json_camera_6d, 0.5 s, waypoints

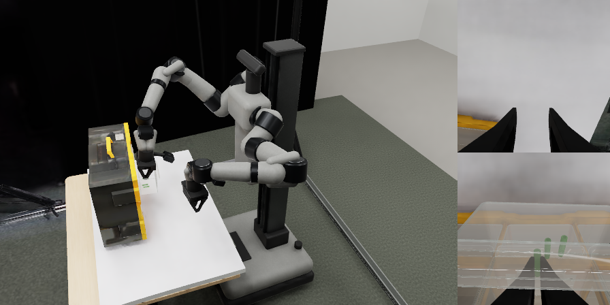R -333 97 1590, -13 83 54, 29 55 -78, 4. L -118 194 1420, -1 83 56, 43 50 -75, 27. Base. Camera 1137, 0 -83 -56
{"right": {"position": [-0.333, 0.097, 1.590], "rotation": [0.949, -0.053, 0.312, 0.288, 0.552, -0.782], "gripper": 0.004}, "left": {"position": [-0.118, 0.194, 1.420], "rotation": [0.901, -0.238, 0.362, 0.433, 0.504, -0.747], "gripper": 0.027}, "base": [0.000, 0.000, 0.000]}

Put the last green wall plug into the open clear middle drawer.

{"right": {"position": [-0.334, 0.099, 1.590], "rotation": [0.950, -0.048, 0.308, 0.283, 0.549, -0.787], "gripper": 0.000}, "left": {"position": [-0.118, 0.194, 1.420], "rotation": [0.901, -0.237, 0.364, 0.434, 0.504, -0.747], "gripper": 0.028}, "base": [0.000, 0.000, 0.000]}
